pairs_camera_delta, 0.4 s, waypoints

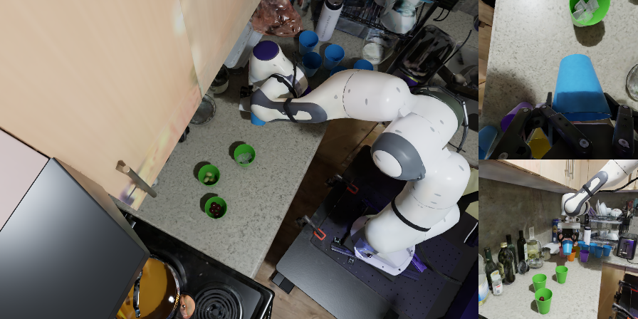R 74 -186 1358, 1 32 95, -98 -16 6, 77. Camera 1424, 0 -28 -96

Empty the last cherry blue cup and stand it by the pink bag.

position x=+14 y=-66 z=+19 rotation rx=+11.8 ry=+1.8 rz=+1.0 grip=-39
